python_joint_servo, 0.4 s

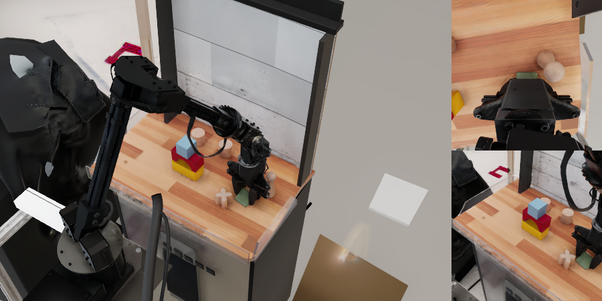R joints -21 25 24 3 42 -13, 291 -122 15, 0 0 -100, -18 -98 0, 29. Camera -285 -423 843, 58 35 -74, 52 -85 0
arm.servo_j([-0.359, 0.444, 0.417, 0.044, 0.729, -0.233])
arm.gripper.move(0.029)

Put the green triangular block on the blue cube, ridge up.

arm.servo_j([-0.341, 0.340, 0.401, 0.046, 0.843, -0.212])
arm.gripper.move(0.018)
